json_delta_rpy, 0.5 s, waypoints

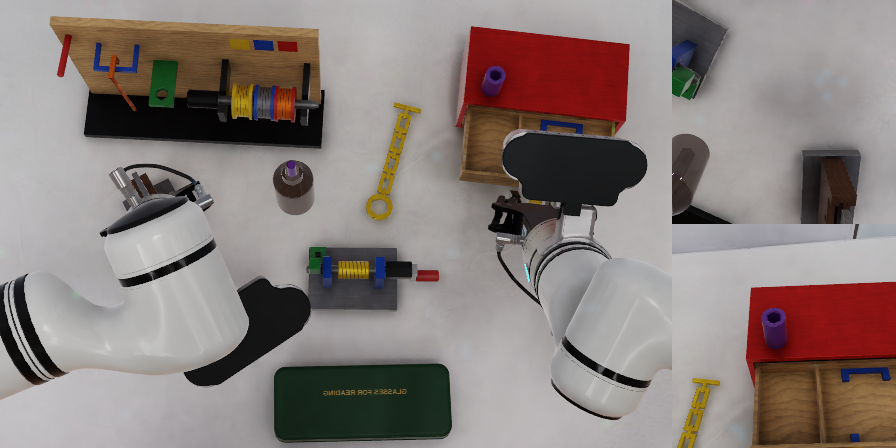R 420 -138 58, 52 -1 -85, -5 -100 -2, 28. L 381 200 96, 36 24 -90, -55 84 0, 5. Camera 157 26 916, 26 2 -96, 7 -100 0

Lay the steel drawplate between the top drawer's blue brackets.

{"right": {"position": {"x": -20.0, "y": 27.4, "z": 47.8}, "rotation": {"roll": 13.3, "pitch": 4.2, "yaw": 3.8}}, "left": {"position": {"x": 0.7, "y": -18.4, "z": 31.8}, "rotation": {"roll": -4.5, "pitch": 2.8, "yaw": -6.7}, "grip": 0.00}}
